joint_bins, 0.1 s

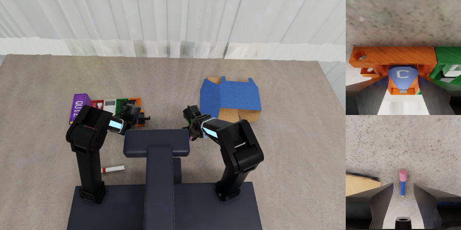R joints 21 99 46 -22 3 13, 296 -145 43, 25 3 -97, -14 99 -1, 34. L joints -22 116 47 18 -15 -18, 414 150 22, 65 5 -76, -7 100 0, 43. Camera -97 -32 945, 49 -2 -87, -2 -100 1

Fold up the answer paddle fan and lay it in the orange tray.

128 128 128 128 128 128 104 128 116 125 118 129 128 140
